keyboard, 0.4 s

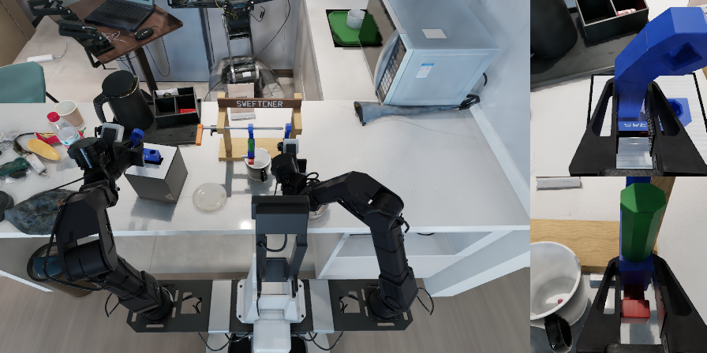R 79 760 586, -1 34 94, 100 -1 1, 21. L -361 671 550, 14 36 92, 99 3 -16, 18. Camera 904, 1 84 55, 100 -1 0

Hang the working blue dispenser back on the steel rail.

R> x21 L> d1 f10 x18
